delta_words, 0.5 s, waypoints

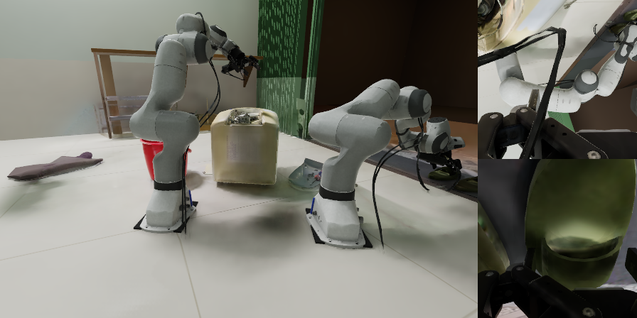R 1116 459 1147, 50 85 18, -33 0 94, 88. L 81 -46 1294, 65 59 -48, 73 -31 61, 88. Camera 485, 0 32 95, 100 0 0

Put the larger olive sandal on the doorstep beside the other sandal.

R left 50 up 100 near 15 tipaway 0 L right 0 tipaway 0 close 1
